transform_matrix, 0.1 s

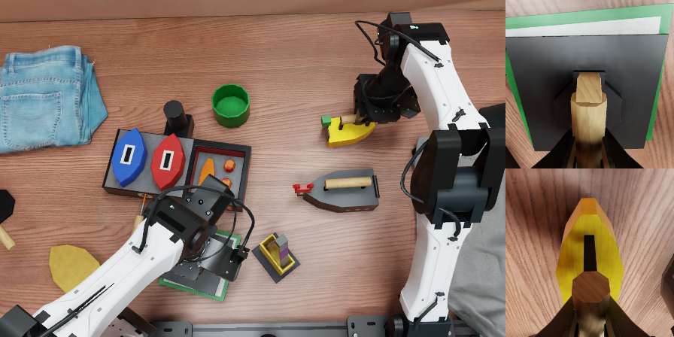R 430 -205 84, -7 23 -97, -99 -11 4, 17. L 155 141 65, -1 3 -100, -93 37 2, 17. Camera 25 31 893, 34 -1 -94, -3 -100 0
right matrix: 0.099 -0.993 -0.068 0.430 -0.967 -0.112 0.227 -0.205 -0.233 0.043 -0.971 0.084; gripper: 0.017
left matrix: -0.367 -0.930 -0.010 0.155 -0.930 0.366 0.033 0.141 -0.027 0.021 -0.999 0.065; gripper: 0.017

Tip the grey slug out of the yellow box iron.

right matrix: 0.226 -0.973 -0.052 0.432 -0.956 -0.232 0.179 -0.159 -0.186 0.010 -0.982 0.099; gripper: 0.000
left matrix: -0.351 -0.936 -0.011 0.152 -0.936 0.351 0.017 0.139 -0.012 0.017 -1.000 0.063; gripper: 0.000
